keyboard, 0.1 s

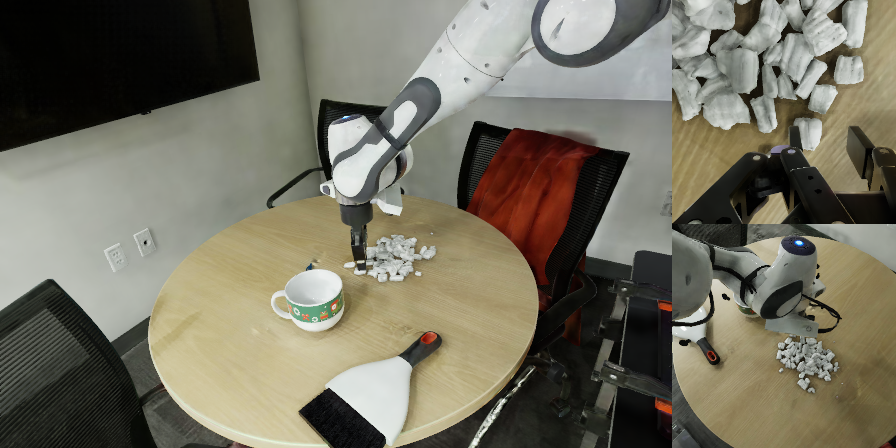R 5 540 784, 2 100 -2, -10 -2 -100, 39. Camera 581, -5 48 87, 99 11 0

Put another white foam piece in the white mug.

> f3
